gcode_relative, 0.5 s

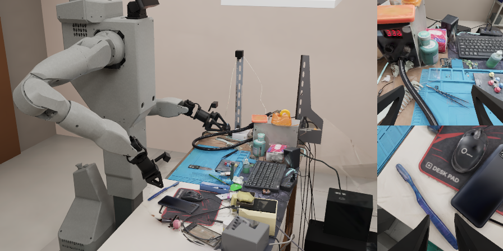R 326 -300 68, 44 30 -85, 54 -84 -1, 33. L 439 250 146, 92 0 -39, 1 -100 2, 89. Camera 975 -1712 894, -33 88 -34, 94 35 0

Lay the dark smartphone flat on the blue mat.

T1 G91 G1 X4.5 Y-9.9 Z5.7 A-0.1 B1.0 C-20.3 S33.7
